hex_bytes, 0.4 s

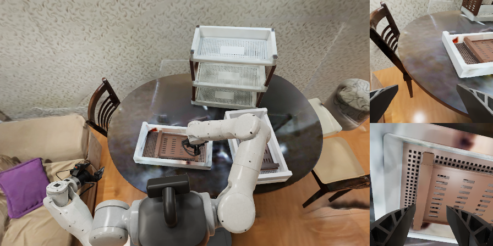R 34 1129 617, 1 97 24, -100 3 -8, 41. L -488 1058 453, 25 59 77, 96 -3 -30, 80. Camera 1256, -2 82 57, 100 2 0

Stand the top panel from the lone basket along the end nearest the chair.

7B374A7F783D7B79DD7E0800800800800800800000
